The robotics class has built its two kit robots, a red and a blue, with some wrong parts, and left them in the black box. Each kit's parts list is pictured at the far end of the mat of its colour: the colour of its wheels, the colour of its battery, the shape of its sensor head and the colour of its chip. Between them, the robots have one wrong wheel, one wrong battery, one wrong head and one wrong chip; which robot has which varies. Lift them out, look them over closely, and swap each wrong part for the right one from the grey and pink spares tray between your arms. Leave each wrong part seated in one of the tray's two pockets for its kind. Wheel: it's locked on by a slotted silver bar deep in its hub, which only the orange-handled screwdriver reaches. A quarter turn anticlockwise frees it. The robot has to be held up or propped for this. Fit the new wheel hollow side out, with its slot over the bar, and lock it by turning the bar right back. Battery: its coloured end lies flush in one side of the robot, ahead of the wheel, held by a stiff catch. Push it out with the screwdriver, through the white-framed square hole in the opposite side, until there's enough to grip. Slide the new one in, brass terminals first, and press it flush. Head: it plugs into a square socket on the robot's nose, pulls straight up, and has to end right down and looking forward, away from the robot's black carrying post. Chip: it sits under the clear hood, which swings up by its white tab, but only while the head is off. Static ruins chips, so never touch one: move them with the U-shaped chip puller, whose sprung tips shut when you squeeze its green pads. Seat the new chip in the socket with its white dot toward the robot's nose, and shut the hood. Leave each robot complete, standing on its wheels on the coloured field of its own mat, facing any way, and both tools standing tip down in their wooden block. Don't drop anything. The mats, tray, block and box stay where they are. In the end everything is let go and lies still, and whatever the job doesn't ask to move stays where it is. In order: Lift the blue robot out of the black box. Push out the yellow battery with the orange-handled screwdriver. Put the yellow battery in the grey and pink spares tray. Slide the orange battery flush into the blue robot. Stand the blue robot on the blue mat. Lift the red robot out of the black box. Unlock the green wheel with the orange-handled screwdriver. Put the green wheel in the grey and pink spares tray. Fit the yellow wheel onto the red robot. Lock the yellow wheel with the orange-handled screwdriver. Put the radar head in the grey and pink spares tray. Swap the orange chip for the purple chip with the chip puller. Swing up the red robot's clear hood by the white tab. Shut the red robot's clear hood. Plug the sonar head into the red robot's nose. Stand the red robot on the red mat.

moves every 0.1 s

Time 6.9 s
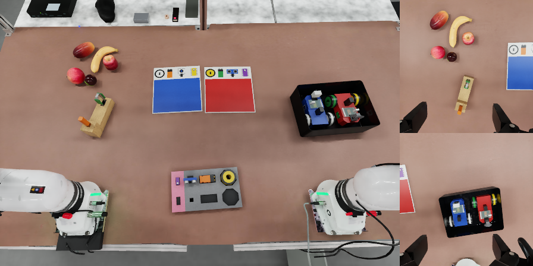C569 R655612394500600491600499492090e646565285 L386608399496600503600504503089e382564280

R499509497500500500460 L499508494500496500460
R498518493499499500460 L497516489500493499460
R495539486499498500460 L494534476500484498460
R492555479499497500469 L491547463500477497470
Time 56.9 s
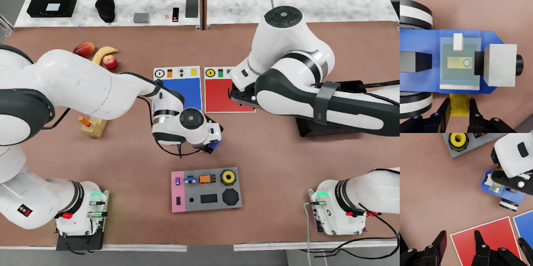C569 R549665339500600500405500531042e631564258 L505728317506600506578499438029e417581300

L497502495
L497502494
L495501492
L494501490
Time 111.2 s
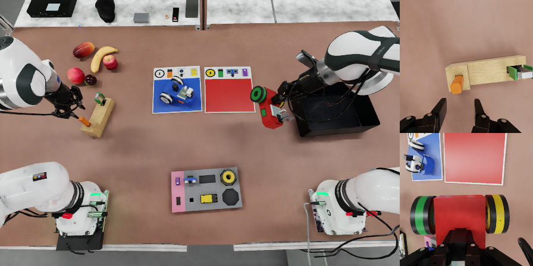C569 R575678349441581495581559503019e639563254 L379691343499600496532504595042e395566241

R421491499502503515490 L484508493501480499500
R420494501502502516490 L493511500502488499500
R419495503502501516490 L498507505502494499500
R417494504501501516490 L501502507502496499500
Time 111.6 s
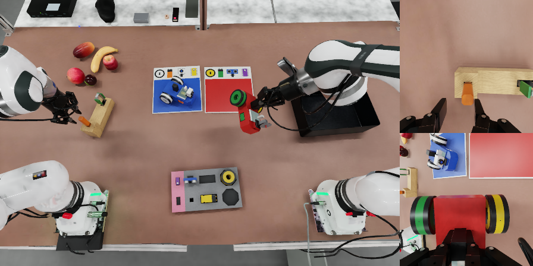C569 R554678344431573496573569502019e638563257 L375695340500600497521503598042e397566240

R415493506501501516490 L502499509
R413493507501502517490 L502497510
R412499507501502517490 L502497510
R413505507501502517490 L502497510
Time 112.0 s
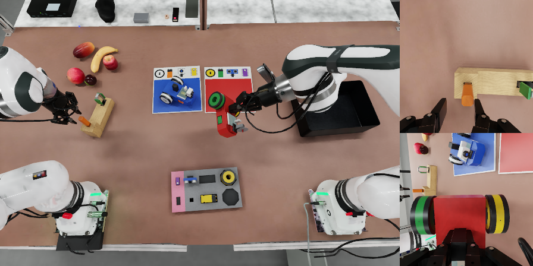C569 R533678340422562496562578501019e633563268 L375695340500600497520503598042e396566240

R418518508501502517490 L503497509
R423530509501502517490 L504498507
R436539511500502516490 L504499506
R447543513500503514490 L503500504
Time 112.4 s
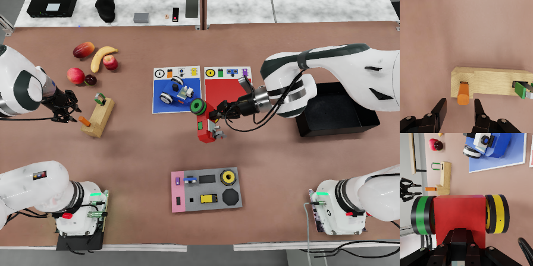C569 R515688338414551496551586502019e626567284 L375694342501600498518501598042e396566241

R459535515500503511490 L501501502
R466523515500503510490
R473507515500503508490
R478494514501503507490 L498499499
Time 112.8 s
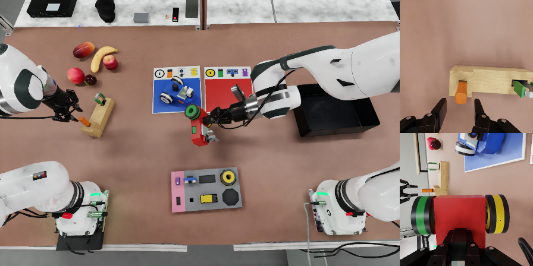C569 R510699339412547496547588500019e620574298 L376694342502600498518502598042e395566242

R482487512501502506490 L498499499
R484485510502502506490 L498499499
R485486508501502505490 L498499499
R486487507501502505490 L498499499
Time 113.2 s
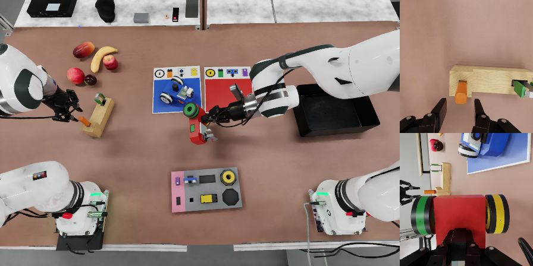C569 R508698340411545497545589500019e620574299 L376694342502600498518502598042e395566242

R489489506501502504490 L498499499
R492493505501501503490 L498499499
R497498502 L499499499
R499501501
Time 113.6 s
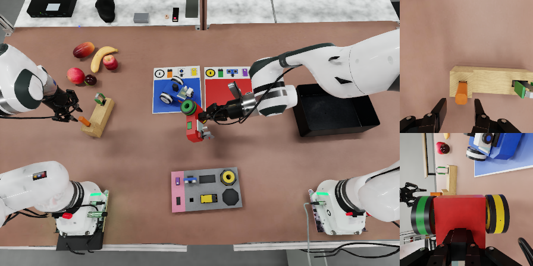C569 R505695341409542498542591501019e620574299 L376694342501600498519502598042e395566242

R500502500
R501503500
R501502500
hold
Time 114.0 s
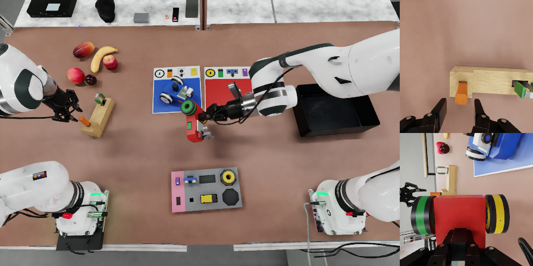C569 R505695341410542498542591501019e619575299 L376694342501600498519502598042e395566242

hold
hold
hold
hold
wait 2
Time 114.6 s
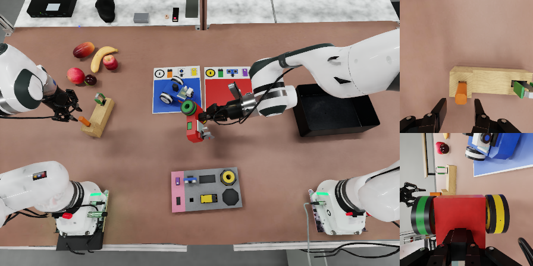C569 R506696341409542498542591501019e619575299 L376694343501600498519502598042e395566242

hold
L500500498
L500501498
L500507498498501500500
L499514498
L500523499497501499500
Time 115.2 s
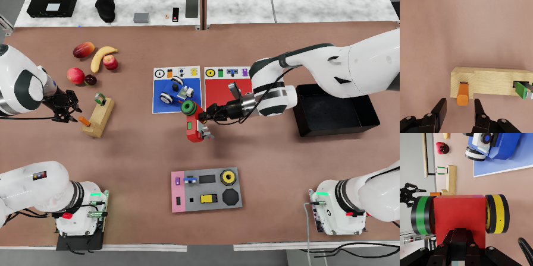C569 R506696341409542498542591501019e619575299 L375694342501600498519502598042e395566242

L501531501
L502537502
L503541503
L504542503
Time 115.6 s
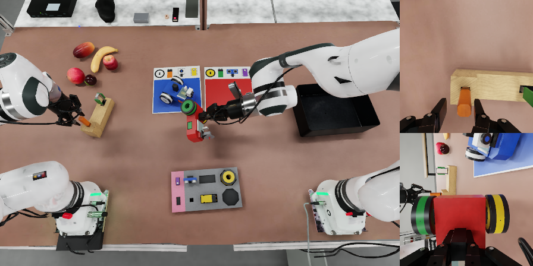C569 R506696341409542498542591501019e619575299 L375702341500600497519503598042e393564248

L504541504
L504534504
L503528503
L502519503
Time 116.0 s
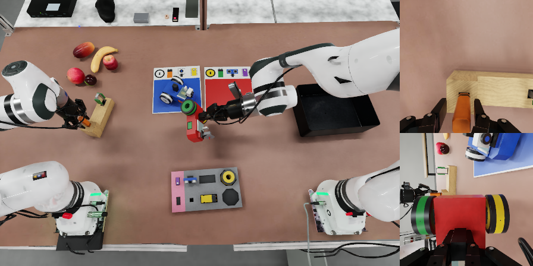C569 R506696341409542498542591501019e619575299 L375710341501600496519503598042e390562257

L501513504
L501509504
L500507504
L500507504
L500507504
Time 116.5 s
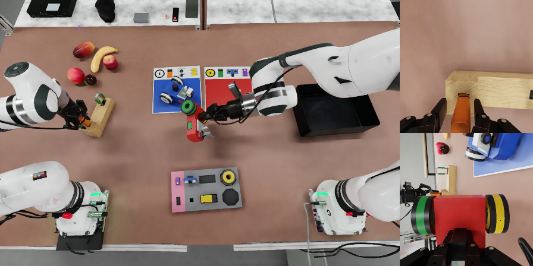C569 R506696341409542498542591501019e619575299 L376712341501600496520504598042e389562259

L500507504
L500505503
L500503503
L501501503
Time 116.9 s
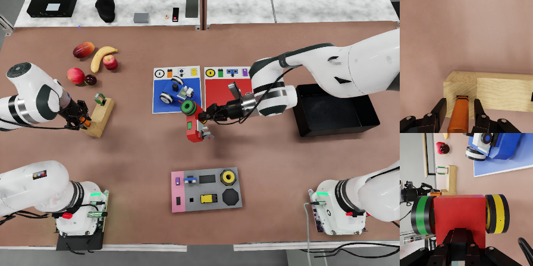C569 R505696341409542498542591501019e619575299 L376713341502600495519504598042e389562262

L500499502
hold
hold
hold
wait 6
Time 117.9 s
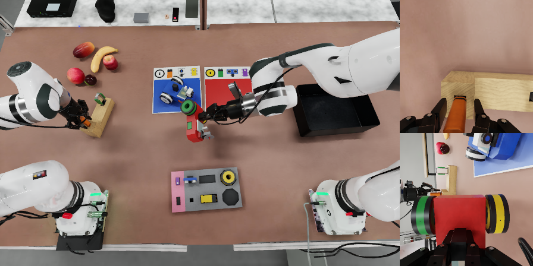C569 R506696341409542498542591501019e619575299 L376713342502600495519504598042e388562263

L500499499500501500460
L500499499500501500460
L500499499500500500460
L500499499500500500476
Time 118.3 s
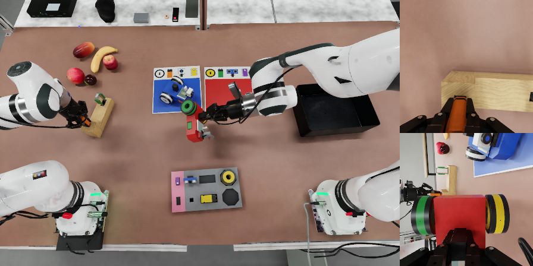C569 R506696341409542498542591501019e619575299 L376713342502600495520505598021e388562263

L500499499501500500479
L500499499501500500479
L500499499501500500479
hold
hold
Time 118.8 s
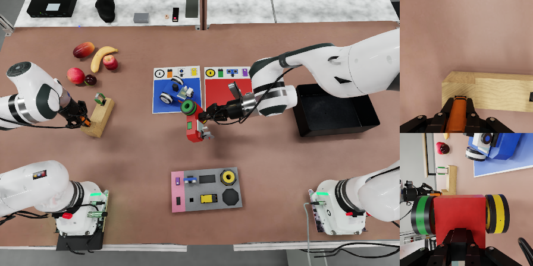C569 R506696341409542498542591501019e619575299 L375713342501600495519504598021e389562262

hold
hold
L501496501
L501491500
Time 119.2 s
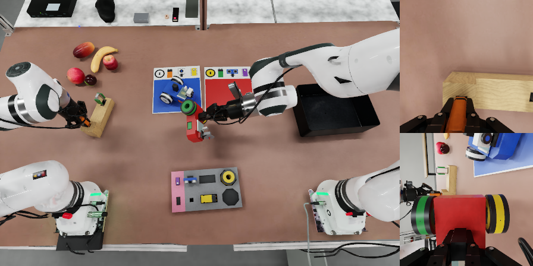C569 R506696341409542498542591501019e619575299 L375713341501600496520504598021e389562261

L501482500
L502473499
L502466500
L502462501
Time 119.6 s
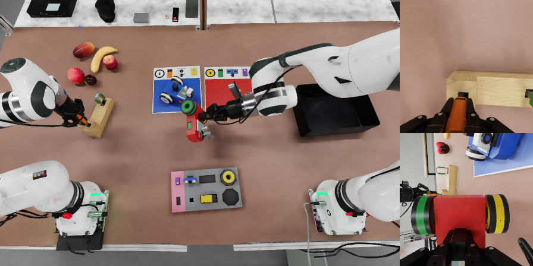C569 R506696341409542498542591501019e619575299 L375708341500600496520504598020e391563256

L503461501
L503462501
L503462501
L503463502
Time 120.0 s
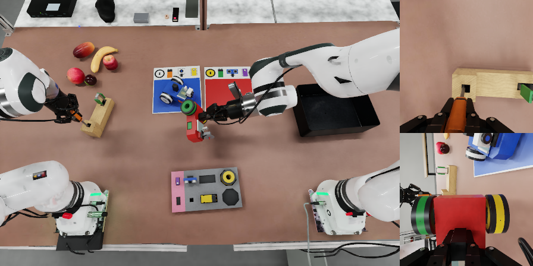C569 R506696341409542498542591501019e620575299 L375696341500600496519504598020e395565243

L504462503
L504461504
L521462508500507496490
L537463512501514494490
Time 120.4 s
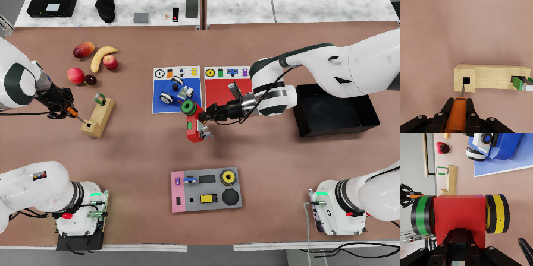C569 R506696341409542498542591501019e620575299 L377686341501600497523503597020e396568236

L561467519502522492490
L579471523503527489490
L590474525503531487490
L593476526503532486490
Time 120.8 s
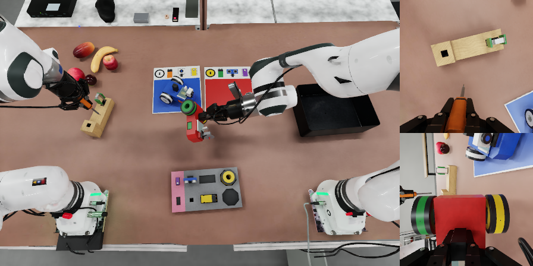C569 R506696341409542498542591501019e620575299 L398677346508600501549495587020e392568232

L594477526502533486490
L594479526501533487490
L596480523502533487490
L598481520502533487490
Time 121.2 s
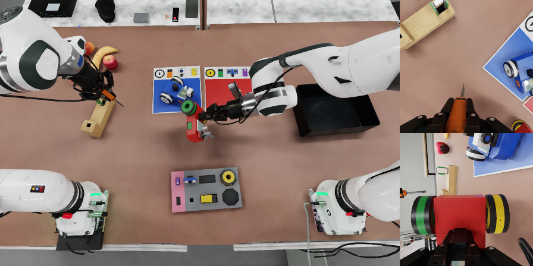C569 R506696341409542498542591501019e620575299 L424669350520598503574483565020e386566236

L599480513504533488490
L599479508506533488490
L597478502507532488490
L596477497508531488490
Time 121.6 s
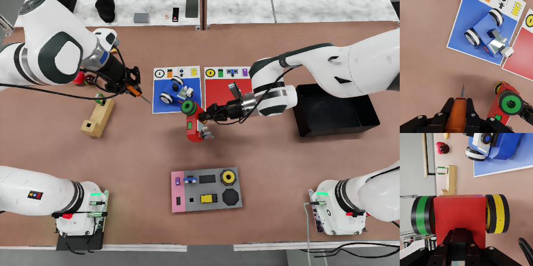C569 R506696341409542498542591501019e620575299 L451661349531595502590470533020e384564242

L587480496507528489490
L579483496506525490490
L566493500504519491490
L556502503502514493490
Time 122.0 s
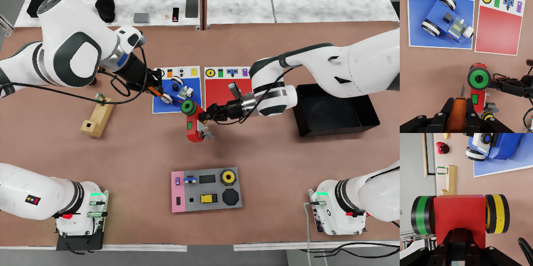C569 R506696341409542498542591501019e620575299 L471655345539592502592461507020e383564245

L542513507499508495490
L533520508498504496490
L524518510497502497490
L519513509497501497490
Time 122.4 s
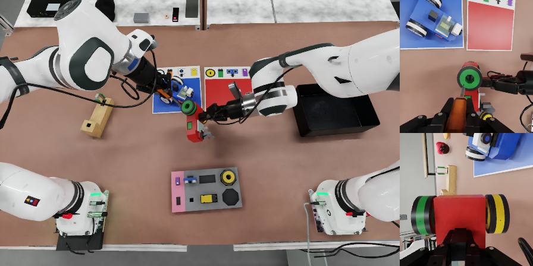C569 R506696341409542498542591501019e620575299 L477659345540592501592460501020e384563249

L516507508497500497490
L515503508497500497490
L515502507497500497490
L514502507497500497490
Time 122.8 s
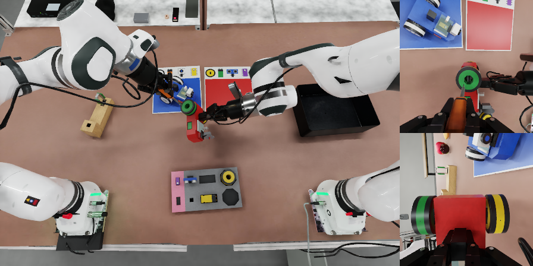C569 R506696341409542498542591501019e620575299 L478659346541591501591459501020e385563251

L512504506497500498490
L509505505
L506505504
L503503502
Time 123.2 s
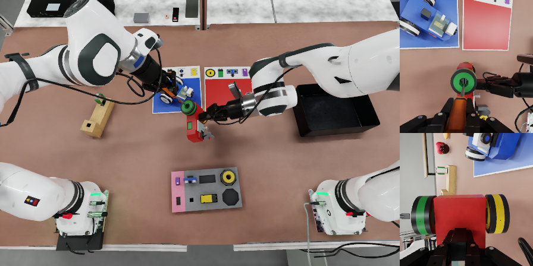C569 R506696341409542498542591501019e620575299 L481660347542591498591458502020e386562255

hold
L498498498
L497497498
L497497498
L497498498
L497498497
L497498497
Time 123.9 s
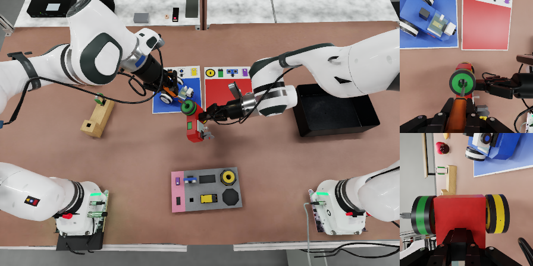C569 R506696341409542498542591501019e620575299 L482660348542591498591458502020e387562256

L496498498
L496499498
L496501498
L496502498
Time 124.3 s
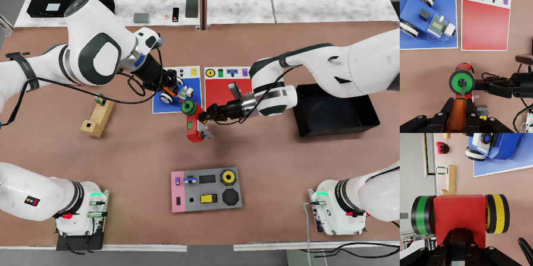C569 R506696341409542498542591501019e620575299 L482659347542591499591458501020e386562255

L497502498
L498501499
hold
hold
